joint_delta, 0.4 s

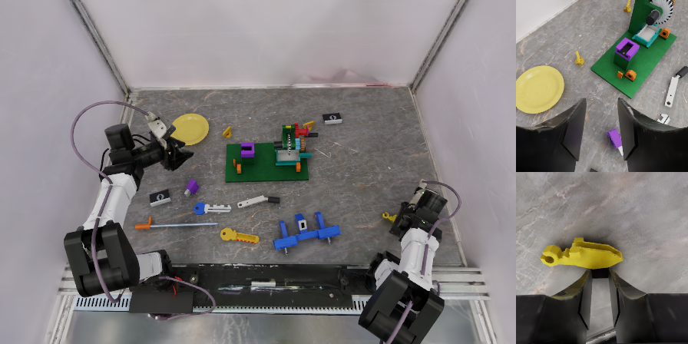R joints -34 49 17 -27 -2 -4, 154 -403 18, 45 -26 -86, -49 -87 1, 21. L joints 13 73 45 -6 57 30, 344 248 189, 63 -72 -30, -76 -65 -1, 40. Camera -160 0 962, 48 4 -88, 2 -100 -3

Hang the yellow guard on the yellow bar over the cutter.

R526484614354499520479 L442510478561493606495
